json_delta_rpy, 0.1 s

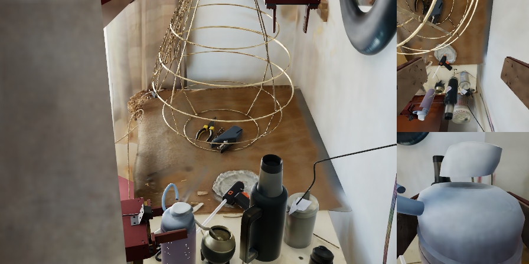R 514 -327 210, 75 66 9, 66 -75 -1, 69. L 472 253 425, 8 -13 -99, 83 55 -1, 74. Camera 1057 -1087 1084, -45 69 -57, 84 54 0

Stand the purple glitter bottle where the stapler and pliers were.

{"right": {"position": {"x": -23.4, "y": 7.9, "z": 8.8}, "rotation": {"roll": 1.0, "pitch": -0.3, "yaw": 0.8}, "grip": 0.39}}
